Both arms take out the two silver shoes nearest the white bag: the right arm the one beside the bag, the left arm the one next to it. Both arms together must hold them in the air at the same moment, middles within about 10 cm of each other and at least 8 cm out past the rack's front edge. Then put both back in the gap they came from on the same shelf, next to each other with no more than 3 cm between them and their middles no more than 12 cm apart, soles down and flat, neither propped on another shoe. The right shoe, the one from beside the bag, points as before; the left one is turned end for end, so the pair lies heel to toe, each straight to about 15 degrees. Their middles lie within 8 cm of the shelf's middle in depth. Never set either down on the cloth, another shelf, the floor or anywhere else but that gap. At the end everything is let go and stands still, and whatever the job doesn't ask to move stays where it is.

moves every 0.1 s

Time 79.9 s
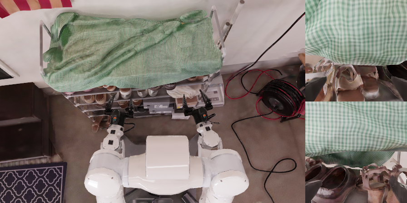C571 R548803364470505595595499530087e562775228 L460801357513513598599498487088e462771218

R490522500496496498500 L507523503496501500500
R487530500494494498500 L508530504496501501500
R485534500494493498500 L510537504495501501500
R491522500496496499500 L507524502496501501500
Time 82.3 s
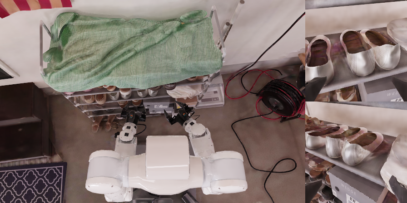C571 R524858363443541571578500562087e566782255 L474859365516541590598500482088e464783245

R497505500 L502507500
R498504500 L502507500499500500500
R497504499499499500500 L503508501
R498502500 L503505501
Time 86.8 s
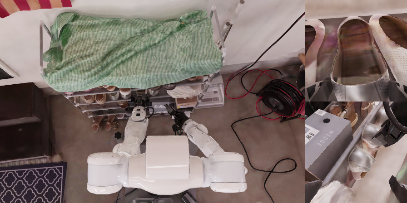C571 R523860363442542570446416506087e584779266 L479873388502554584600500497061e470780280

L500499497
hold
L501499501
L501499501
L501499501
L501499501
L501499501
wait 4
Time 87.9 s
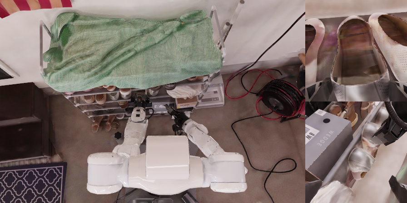C571 R523860363442542570446416506087e584779266 L479874387503554584600500496061e470781279

L500499500500500500514
L500499500500500500514
L500500500500500500511
L500502498
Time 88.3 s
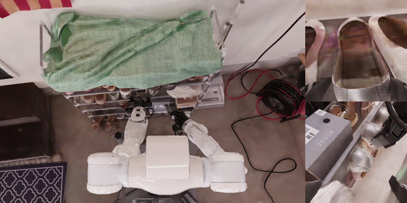C571 R523860363442542570446416506087e584779266 L479873388503553585600500496074e470781279

hold
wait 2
L500501504
L500501507
L500501509
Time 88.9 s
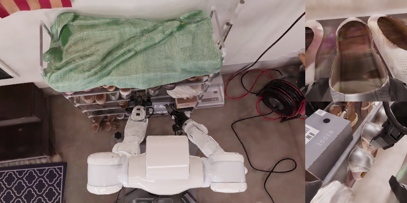C571 R523860363442542570446416506087e584779266 L480873389503553585600500496074e470780282

L499502507
L498502507
L498501507
L498501506
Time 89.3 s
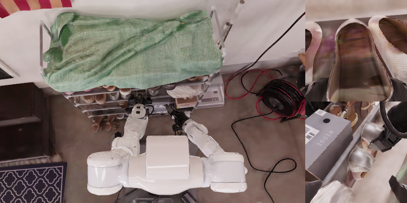C571 R523860363442542570446416506087e584779266 L480874392503553585600500496074e469778288

L499501502500500499460
L499501500500500499460
L499501499500499500460
L499501499500499500460
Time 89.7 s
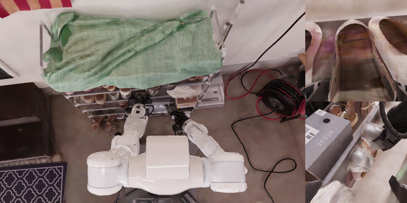C571 R523860363442542570446416506087e584779266 L480874393504553585600500496064e469777289

L499501500500499500460
hold
hold
hold
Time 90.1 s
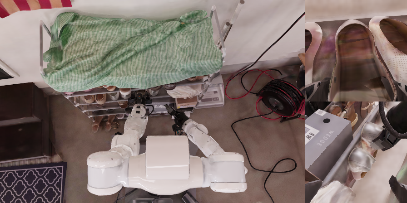C571 R523860363442542570446416506087e584778267 L479874393503553585600500496064e469777289

hold
R500500500513490483500 L499498493
R500500500526480467500 L498496487
R500501500528477463500 L499492478
R500501499528478463500 L500489474501502500490
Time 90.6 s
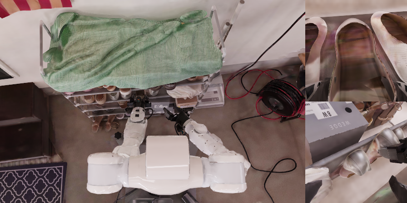C571 R524860363443542570420454462087e588777271 L478873385503554584600500497064e470781275

R500500500523482470500 L498487471502503500490
R499501499517486478500 L494485471502504500490
R499500500516488480500 L493487469501504500490
R499500500510492487500 L490488470502507500490
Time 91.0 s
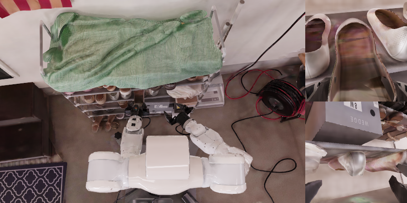C571 R524860363443543570421494439087e590775275 L476870371508554584600499491064e468784256

R499499500504496494500 L488489471502511500490
R499499501503498496500 L484490473501511501490
R495499503501501497500 L485489474501511500490
R492499506498503498500 L483489474501512500490
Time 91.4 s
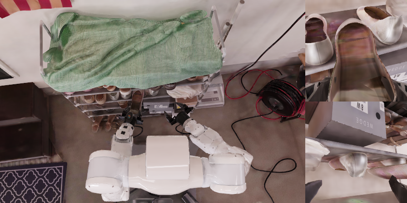C571 R523861364445545571421500439087e590775276 L470867358522554581597499474064e459783244

R489497506498503499500 L482490477501511501490
R487496510497505498500 L482487479502509500490
R484497513495507497500 L481484478502509500490
R482494513496506498500 L481486480501508501490
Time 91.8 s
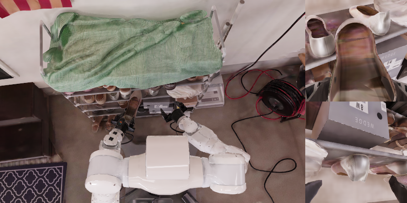C571 R518860368453551572416500445087e587776277 L462863348533554578592500461064e449779235

R482494515495508498500 L482482483501508500490
R480495517494510497500 L481479483501508500490
R478493517495509498500 L480480485501507501490
R481495515494508498500 L485483489501505500490
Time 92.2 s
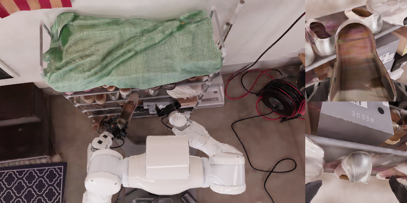C571 R511859373466560572410501457087e580778279 L455856341540554574588499452064e441775230

R484496514494507498500 L489486492501504500490
R486495513496506499500 L491488494501503500490
R490497510497506499500 L493490496501503500490
R491499508497505499500 L495492497
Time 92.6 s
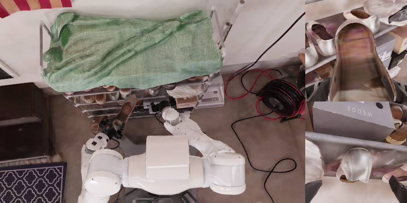C571 R506858378474566571406500465087e573779282 L451852338543554572586499449064e438773227

R494499504 L498494499
R496499504499502500500 L501496500
R496499504498502500500 L502497501
R493498506498502500500 L501498501
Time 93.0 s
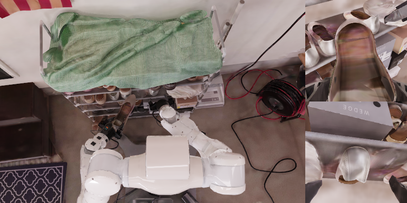C571 R504858379476568570405500468087e569779284 L451852338543554572586500449064e437772227

R494498506498503499500 L501498501
R494499505497503499500
R496499504
R499499502
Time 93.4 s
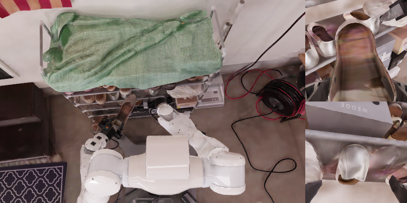C571 R502858381479570569404500471087e566778286 L451851338544553572586500448064e437772227

hold
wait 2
R497510509497498500493
R496518517495496499493
R498516519495497498500
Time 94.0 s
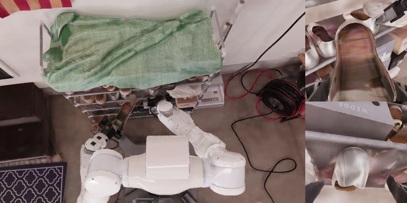C571 R501862385477573565405499467081e561776291 L451851338544553572586500448064e437772227

R499514514497499498500
R498511512
R499509510
R499507509
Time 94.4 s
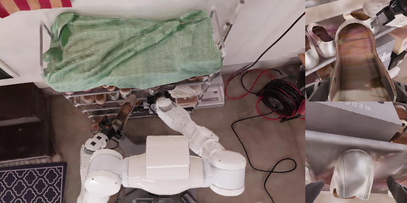C571 R500866390478574563405500467081e554773297 L451851338544553572586500448064e437772227

R499505507
R499504506
R500504506
R499504506
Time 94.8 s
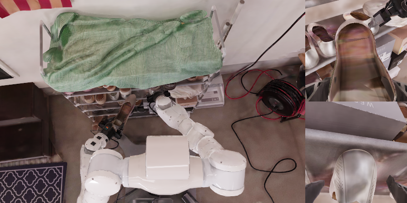C571 R499868392478574563405500467081e548770300 L451851338544553572586500448064e437772227

R499504506
R500503504
R502501502500499500460
R501500500500499500460
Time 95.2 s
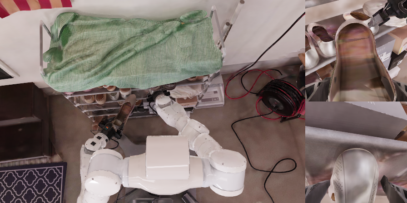C571 R499869393477574563406500467058e543767303 L451851338544553572586500448064e437772227

R500500500500500500460
R500501500500500500460
R500501500500500500460
R500500500500500500460
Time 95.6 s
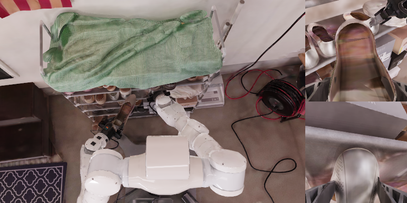C571 R499869394477574563406500467047e542767303 L451851338544553572586500448064e437772227

hold
hold
hold
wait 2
R505500490500497499490
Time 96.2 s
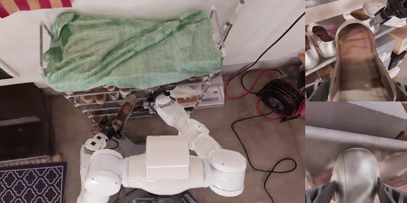C571 R500869393477574563406500466047e544768302 L451851338544553572586500448064e437772227

R509500482500495499490
R507500483500496500490
R504500485500496500490
R504500487500496500490
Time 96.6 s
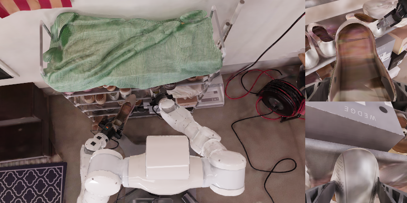C571 R503869387474574561408500461047e557774296 L451851338544553572586500448064e437772227

R505500489
R503499491500498500490
R502498493
R502498495501498500490
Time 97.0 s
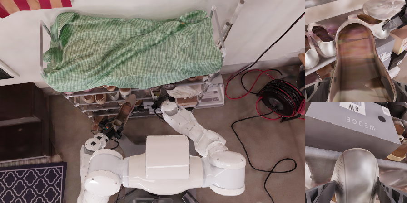C571 R505869383473575560409500459047e563775293 L451851338544553572586500448064e437772227

R501498495
R501498495501498501490
R501498497
R501498500
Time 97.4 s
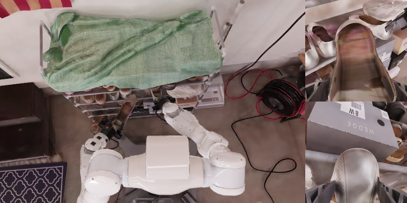C571 R506869381471574560410500457047e565776292 L451851338544553572586500448064e437772227

R499498501
R498498501
R498498501
R499498501
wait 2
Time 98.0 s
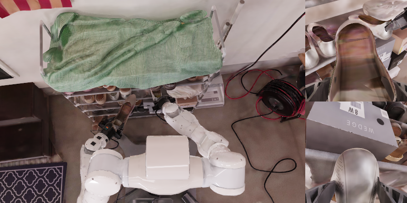C571 R506869381471574561410500457047e566776292 L451851338544553572586500448064e437772227

hold
R500500500500499499528
R500500500500499499528
R500499500500500500523
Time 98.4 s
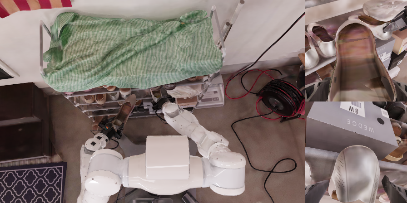C571 R505868381471574561410500456071e566776292 L451851338544553572586500448064e437772227

R501501499499500500505
R501502499
hold
hold
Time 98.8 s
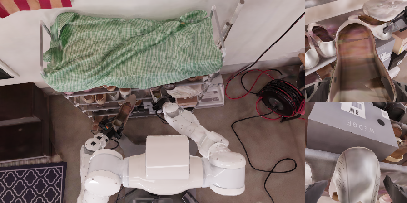C571 R506869381471574560410500456073e565776292 L451851338544553572586500448064e437772227

R498504505499504500500
R497508509498507499500
R497508510498507499500
R500505506499504499500
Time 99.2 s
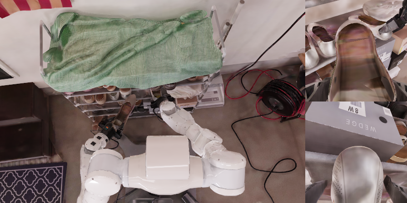C571 R505871384476576561407500463073e558775295 L451851338544553572586500448063e437772227

R501505504499504499500
R500505505499504500500
R498505506499504500500
R500505505498504500500
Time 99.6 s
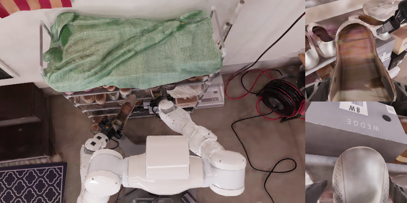C571 R504873386480577561405500469073e552773297 L451851338544553572586500448063e437772227

R499505504498504500500
R500505505499504499500
R499503502499502499460
R501501500500501500460
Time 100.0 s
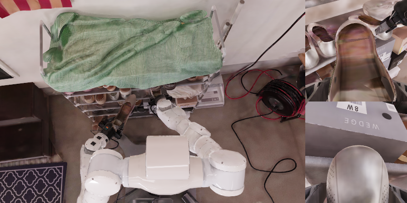C571 R504875388483578560404500472059e545770300 L451851338544553572586500448063e437772227

R501501499500500500460
R501501500500500500460
R501501500500500500460
R501501500500500499460
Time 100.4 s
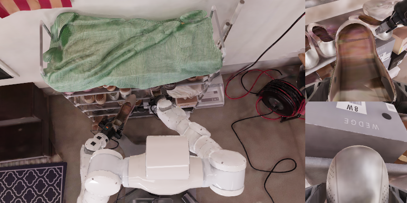C571 R504875388483578561404500472058e545770300 L451851338544553572586500448063e437772227

R501500500
hold
hold
hold
